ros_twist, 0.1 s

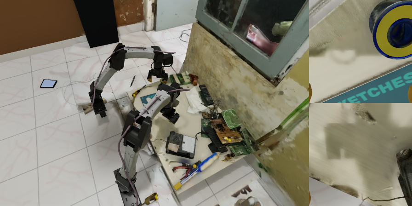R 335 -84 129, 4 8 -100, 46 -89 -5, 94. L 450 236 73, 0 -4 -100, 81 -59 2, 87. Camera 55 -517 938, 26 54 -80, 90 -44 0

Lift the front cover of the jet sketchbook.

right_twist: {linear: {x: 0.010, y: 0.083, z: -0.095}, angular: {x: -0.02, y: 0.16, z: 0.13}}
right_gripper: {position: 0.094}
left_twist: {linear: {x: -0.041, y: -0.019, z: -0.012}, angular: {x: -0.15, y: 0.11, z: 0.39}}
left_gripper: {position: 0.088}
